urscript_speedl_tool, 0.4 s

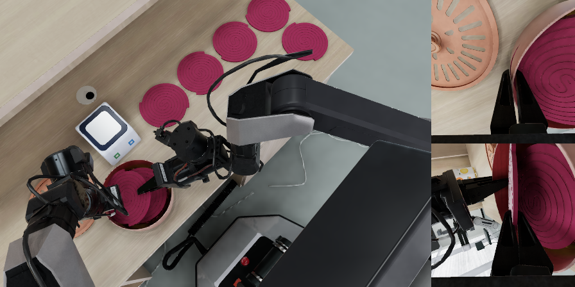R -155 787 154, -85 44 -28, 42 90 13, 4. L -248 814 127, -3 99 14, 96 -1 29, 3. Camera 856, 0 95 31, 100 0 0

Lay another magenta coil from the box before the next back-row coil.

speedl(in_tool([0.000, -0.016, -0.046, 0.00, 0.00, 0.00]), a=5) # right
rq_move(252) # right
speedl(in_tool([0.000, 0.000, 0.000, 0.00, 0.00, 0.00]), a=5) # left
rq_move(255) # left
